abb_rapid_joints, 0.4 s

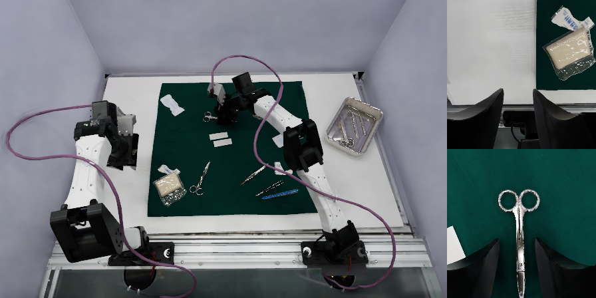R joints 27 153 136 -32 -35 -36, 520 59 21, 19 75 -63, 97 -24 0, 45. L joints 9 76 68 -65 2 9, 242 346 152, 28 0 -96, 0 -100 0, 38. Camera -161 42 963, 49 0 -87, -1 -100 0
T_ROB_R: MoveAbsJ [27.0,153.1,135.6,-32.3,-35.2,-36.0], vmax, fine, tool0;
T_ROB_R: g_MoveTo 45.0;
T_ROB_L: MoveAbsJ [9.4,75.7,67.7,-64.9,2.2,9.3], vmax, fine, tool0;
T_ROB_L: g_MoveTo 37.8;

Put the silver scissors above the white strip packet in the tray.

T_ROB_R: MoveAbsJ [27.0,153.7,131.7,-27.5,-34.9,-36.8], vmax, fine, tool0;
T_ROB_R: g_MoveTo 46.0;
T_ROB_L: g_MoveTo 38.3;
